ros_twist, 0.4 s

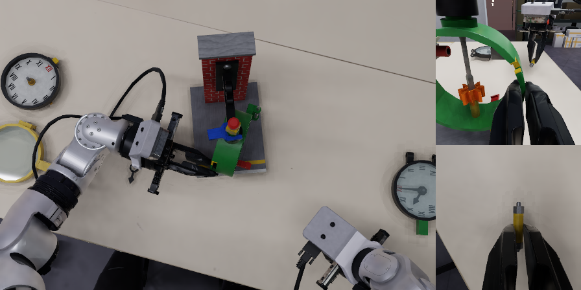R 183 -190 44, 19 32 -93, 87 -49 1, 8. L 260 1 97, -14 -99 1, -99 14 0, 5. Camera 142 -30 848, 20 4 -98, 18 -98 0

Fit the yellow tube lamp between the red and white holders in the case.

right_twist: {linear: {x: 0.021, y: 0.022, z: 0.015}, angular: {x: 0.29, y: 0.19, z: -0.13}}
right_gripper: {position: 0.000}
left_twist: {linear: {x: 0.000, y: 0.000, z: 0.000}, angular: {x: 0.00, y: 0.00, z: 0.00}}
left_gripper: {position: 0.000}
